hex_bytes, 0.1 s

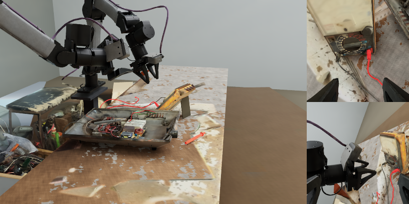R -93 188 1053, 79 13 60, 21 86 -47, 88. L -7 299 1217, 42 89 -18, -67 16 -73, 50. Camera 448, 0 31 95, 100 0 0

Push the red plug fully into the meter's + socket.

8008008008008008000118068017FF80080080071D
